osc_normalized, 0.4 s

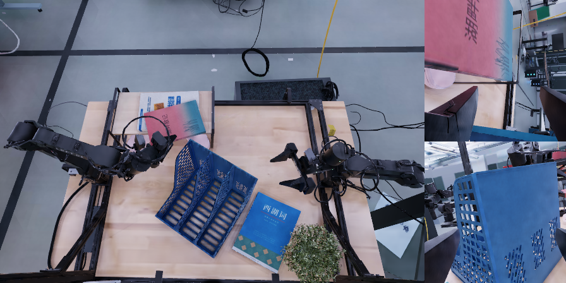R -35 -219 217, -23 97 9, 95 24 -19, 80. L 77 141 213, 70 -63 -35, 13 -37 92, 50. Camera -310 -36 1041, 42 4 -91, 2 -100 -3

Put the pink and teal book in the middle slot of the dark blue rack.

[0.000, 0.000, 0.000, 0.000, 0.000, 0.000, -1.00, -0.040, 0.061, -0.110, -0.222, -0.085, 0.086, -0.26]
